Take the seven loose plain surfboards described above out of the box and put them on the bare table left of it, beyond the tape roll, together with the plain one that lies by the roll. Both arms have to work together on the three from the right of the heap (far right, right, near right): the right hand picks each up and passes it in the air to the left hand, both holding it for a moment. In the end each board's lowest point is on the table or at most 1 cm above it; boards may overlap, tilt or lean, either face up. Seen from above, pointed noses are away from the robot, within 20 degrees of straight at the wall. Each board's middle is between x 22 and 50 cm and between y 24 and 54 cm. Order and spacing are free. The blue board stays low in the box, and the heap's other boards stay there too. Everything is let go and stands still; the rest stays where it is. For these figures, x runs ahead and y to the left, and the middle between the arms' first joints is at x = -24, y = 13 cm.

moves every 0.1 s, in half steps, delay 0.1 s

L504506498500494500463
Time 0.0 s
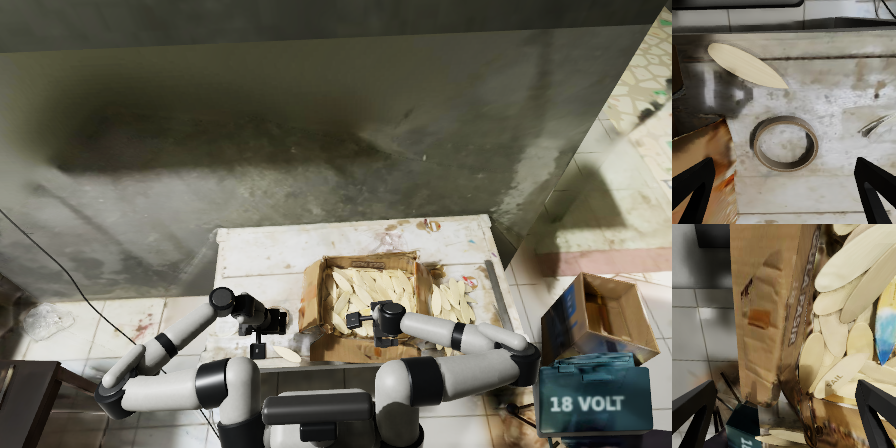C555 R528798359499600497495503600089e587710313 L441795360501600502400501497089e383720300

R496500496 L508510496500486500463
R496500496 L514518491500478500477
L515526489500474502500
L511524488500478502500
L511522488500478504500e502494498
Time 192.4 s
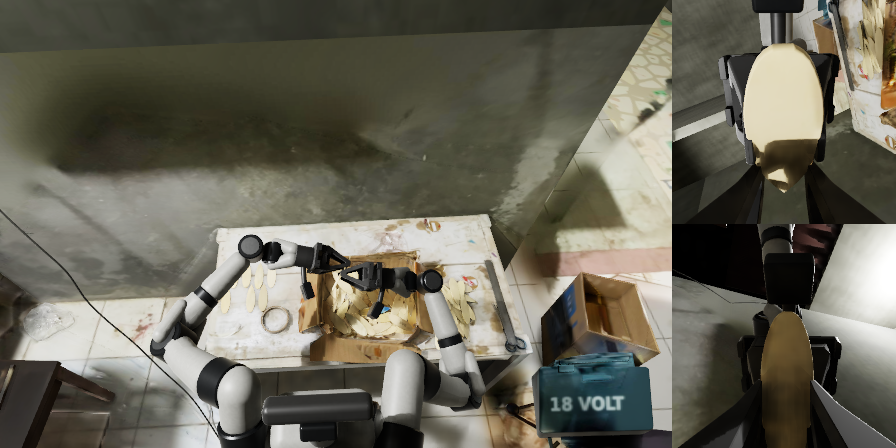C555 R497735377403477499523407470029e573768311 L503735384596529497473591530025e401727328

L500498500500500498495
L500498500500500498507
hold
hold
hold
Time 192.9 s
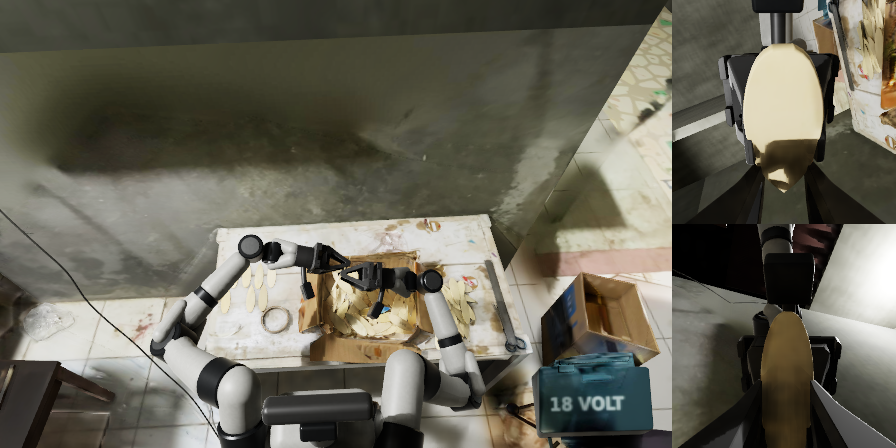C555 R497735377403477499523407470029e573768311 L503735384596529497473591530025e401727328

hold
R500500500500502500515
R500500500500502500515
R500498500500500502509
hold
hold
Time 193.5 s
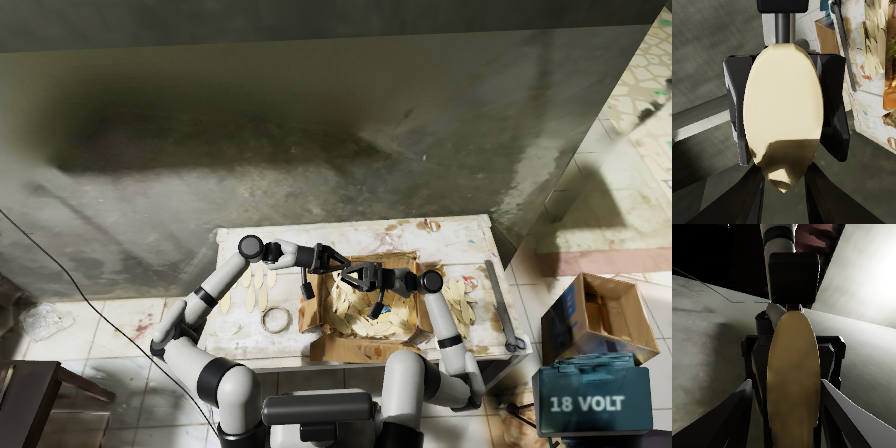C555 R497736377403477499522407470042e573768310 L503734383596529496474592530025e401727328

hold
R508502500
R516504501
R518504501
R518506501
R516506499
R516506499e492510496
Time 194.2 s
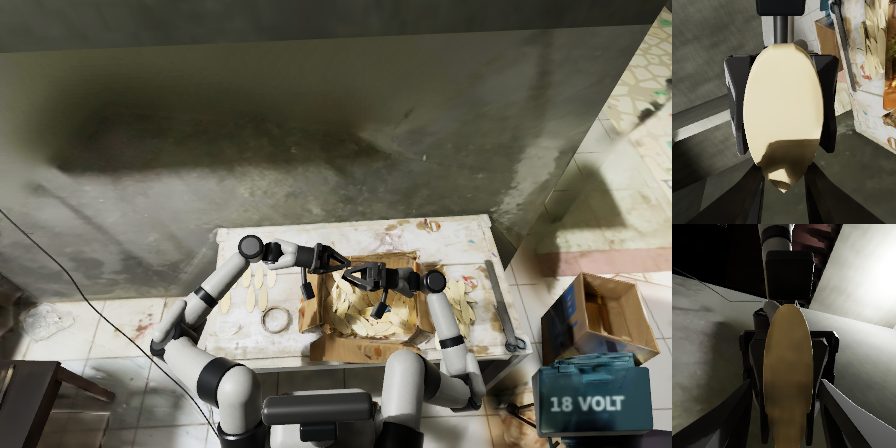C555 R499735377403476499523408469042e573768310 L503734383596529496474592530025e401727328

R512506499e490512498
R510504502
R508504500
R512502501
R512502499
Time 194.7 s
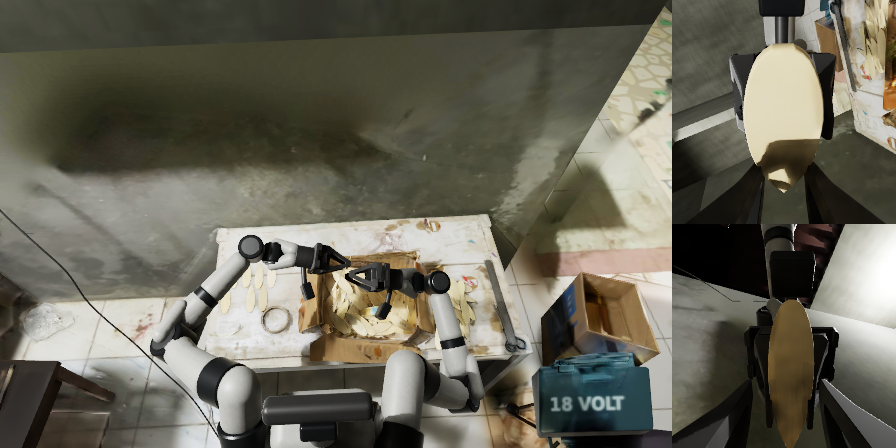C555 R502737377403477499522407469042e573769309 L503734383596529496474592530025e401727328

R512504501
R512502499
R512502499
R512502499
R512504501
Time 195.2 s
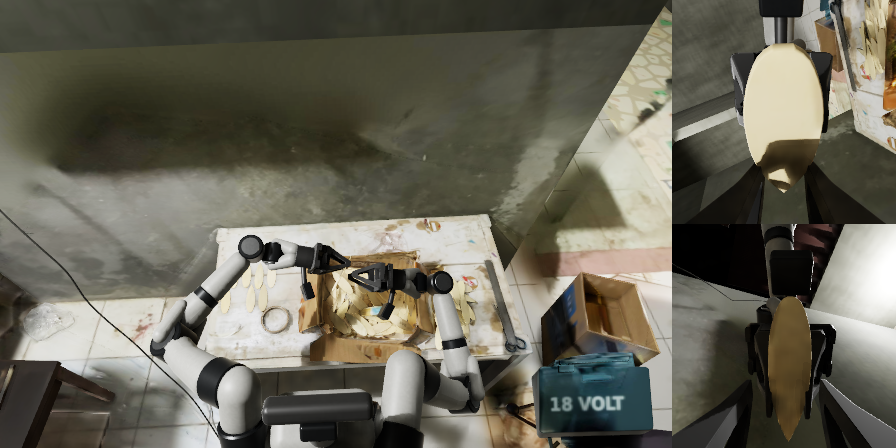C555 R504737377403477499522407469042e573770309 L503734383596529496474592530025e401727328

R512504501
R512504499
R508502498
R504502500
hold
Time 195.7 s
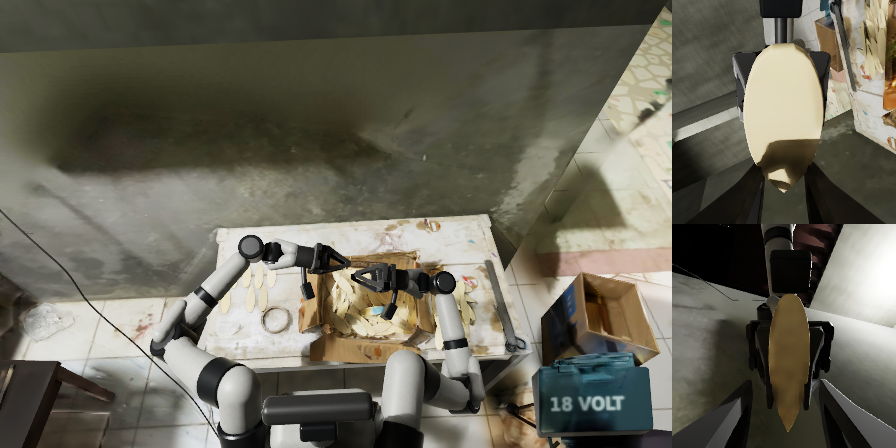C555 R506737377403477499522407469042e573769309 L503734383596529496474592530025e401727328

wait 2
L496512508500496504500e500498500
L483544531499488512500e500500498
L461594564501478524500e500502498
L432646589498468536500e498506496
L404678596498462544500e496508494
L370700592500458554500e496508492
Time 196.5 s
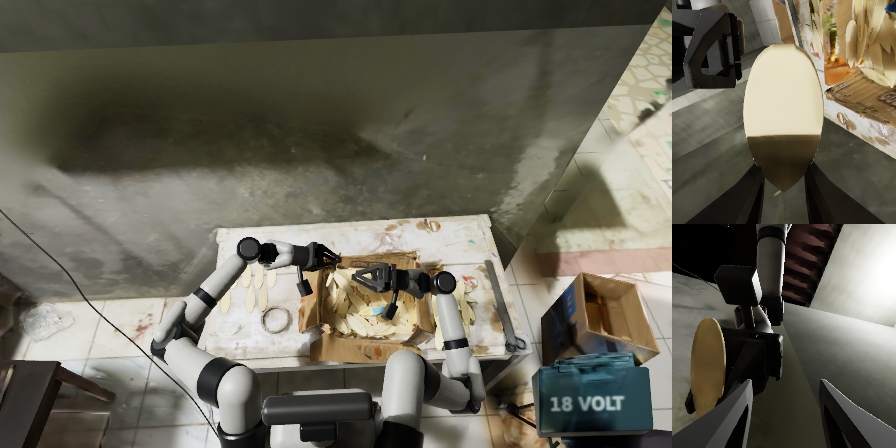C555 R506738377403477499522407470042e573769309 L494754398589545513454585525025e401728328

L336714581499458562500e494508490
L307712559499462566500e496508490
L288700536501468570500e496510490
L279676510501474570500e494508490
L282646490499480566500e494508490
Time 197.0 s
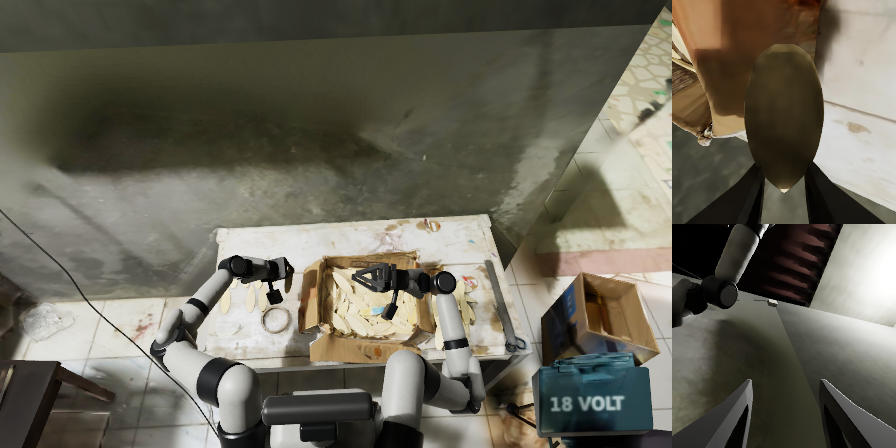C555 R506738377403477499522407470042e573769309 L449805414543582537411545503025e400730326

L297614479497486560500e496506492
L327584474498490552500e498506494
L371556474498494538500e498504494
L423532482499498524500e498502496
L464512490500500510500e498500498
